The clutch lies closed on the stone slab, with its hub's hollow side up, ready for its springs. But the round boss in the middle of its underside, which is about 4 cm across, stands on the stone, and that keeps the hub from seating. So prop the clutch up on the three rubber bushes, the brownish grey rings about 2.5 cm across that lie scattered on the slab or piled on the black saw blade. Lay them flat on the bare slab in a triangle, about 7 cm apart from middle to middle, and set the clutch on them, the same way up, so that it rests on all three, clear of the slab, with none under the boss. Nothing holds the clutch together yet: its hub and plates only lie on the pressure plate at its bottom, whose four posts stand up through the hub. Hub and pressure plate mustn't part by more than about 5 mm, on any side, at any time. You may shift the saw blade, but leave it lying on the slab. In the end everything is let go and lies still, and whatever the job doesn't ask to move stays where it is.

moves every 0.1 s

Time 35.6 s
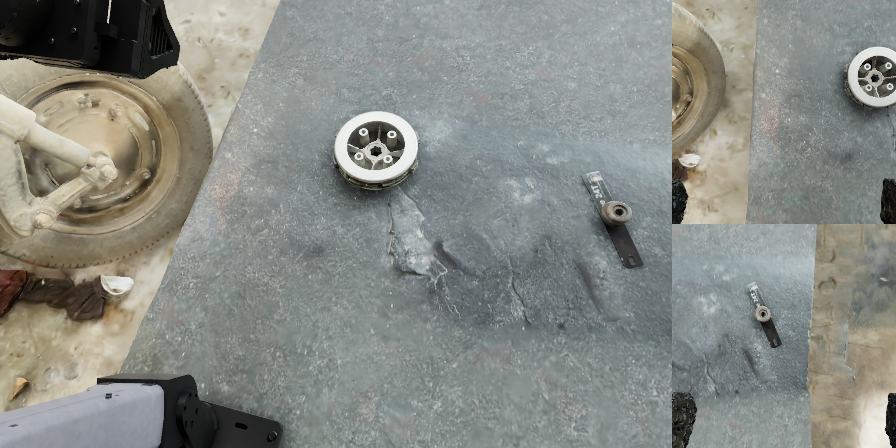C566 R575570294509589544597502477094 L447567324510589545598500478094

R498514505497505502460
R497528510494510503460
R497533511494512504479
R498536514493516504500
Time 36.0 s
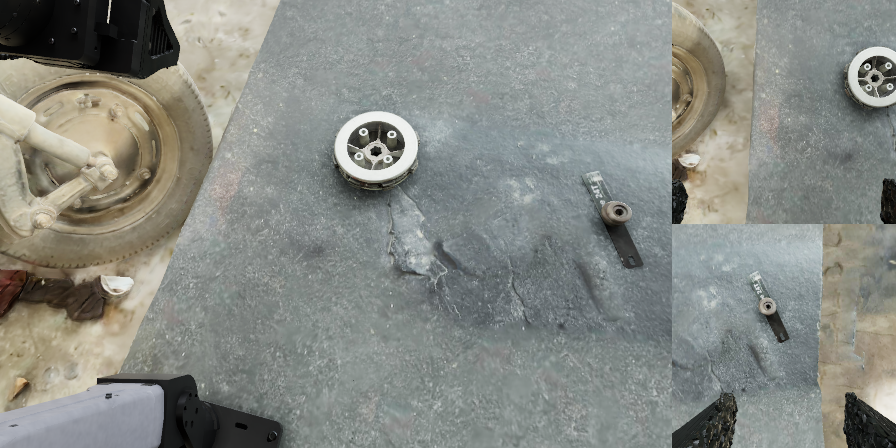C566 R573578296507592538596504472055 L447567324510589545598500478094

R501536516494519504500
R501532515495518503500
R501535515494519503500
R500536516493520503500
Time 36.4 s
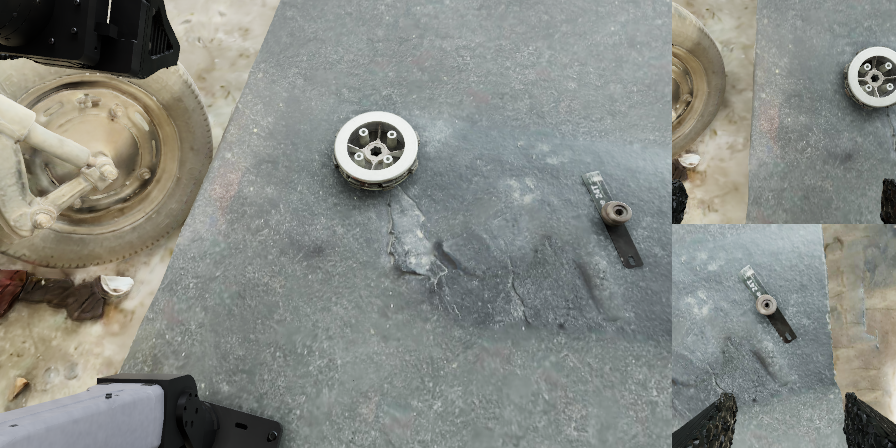C566 R572589300508595530591506458055 L447567324510589545598500478094

R500533514494518503500
R500536514493518503500
R500537513493519503500
R499534512493517503500
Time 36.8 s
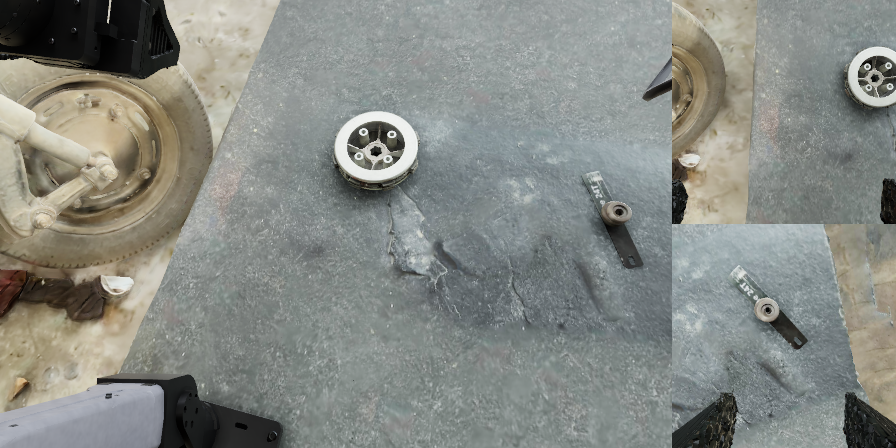C566 R571600305507597522583506445055 L447567324510589545598500478094

R498537512492518503500
R498539512492519503500
R498535510493517503500
R497538509492517503500
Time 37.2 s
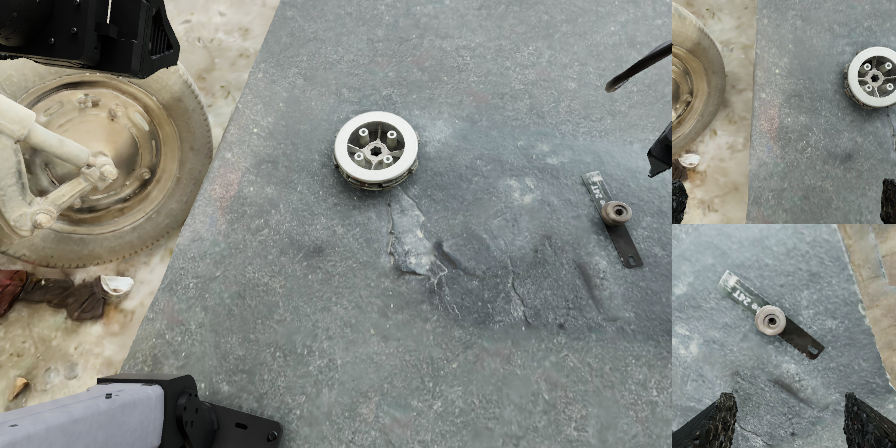C566 R570611309505599514574505433055 L447567324510589545598500478094

R497536509492517503500
R496535508492516503500
R497525504493512502500
R497520503494511502500
